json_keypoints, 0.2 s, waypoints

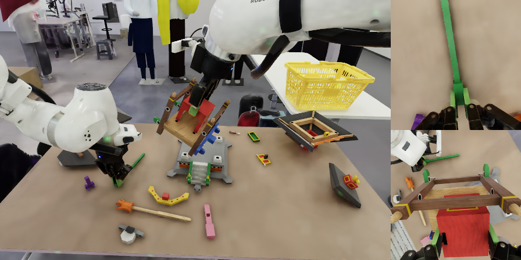R 441 16 281, 14 29 -95, 91 -42 0, 69. L 387 281 15, 1 0 -100, -35 -94 0, 14. Camera -101 18 577, 82 1 -57, 3 -100 2
{"right": {"points": [424.4, -19.4, 394.7, 400.8, 34.7, 281.2, 481.2, -2.7, 281.3]}, "left": {"points": [386.0, 281.4, 134.6, 381.3, 265.5, 14.5, 393.2, 297.2, 14.6]}}

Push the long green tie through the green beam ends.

{"right": {"points": [424.1, -19.6, 394.6, 418.9, 26.3, 281.2, 463.0, 5.7, 281.3]}, "left": {"points": [384.5, 280.1, 178.1, 381.1, 271.3, 58.0, 388.1, 290.2, 58.1]}}
